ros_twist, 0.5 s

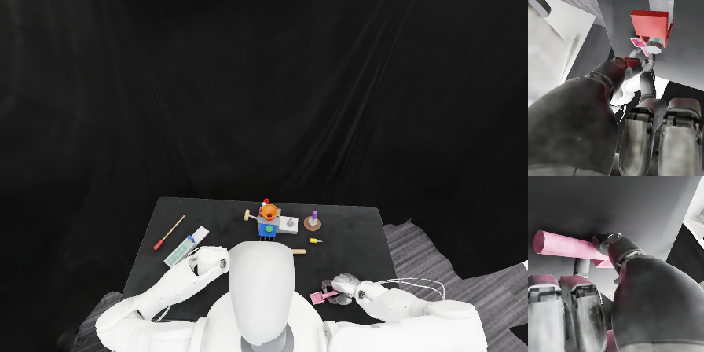R 251 -272 12, -13 48 -87, -97 -26 0, 14, tips -30 -83 197, -30 -104 196, -19 -75 100, -1 -79 94, 18 -86 82. L 280 5 168, -21 -51 -83, 74 -64 21, 7, tips -39 87 192, -39 101 192, -27 76 99, -7 78 93, 13 87 85. Camera -89 -5 1209, 64 0 -77, 1 -100 0

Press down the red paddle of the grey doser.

right_twist: {linear: {x: 0.018, y: 0.037, z: 0.083}, angular: {x: 0.01, y: 0.03, z: 0.01}}
right_gripper: {position: 0.000}
right_thumb: {thumb_x: 0.000, thumb_y: 0.000, thumb_z: 0.000}
right_index: {index_x: 0.000, index_y: 0.000, index_z: 0.000}
right_middle: {middle_x: 0.000, middle_y: 0.000, middle_z: 0.000}
right_ring: {ring_x: 0.000, ring_y: 0.000, ring_z: 0.000}
right_little: {little_x: 0.000, little_y: 0.000, little_z: 0.000}
left_twist: {linear: {x: 0.000, y: 0.000, z: 0.000}, angular: {x: 0.00, y: 0.00, z: 0.00}}
left_gripper: {position: 0.006}
left_thumb: {thumb_x: 0.000, thumb_y: 0.000, thumb_z: 0.000}
left_index: {index_x: 0.000, index_y: 0.000, index_z: 0.000}
left_middle: {middle_x: 0.000, middle_y: 0.000, middle_z: 0.000}
left_ring: {ring_x: 0.000, ring_y: 0.000, ring_z: 0.000}
left_little: {little_x: 0.000, little_y: 0.000, little_z: 0.000}
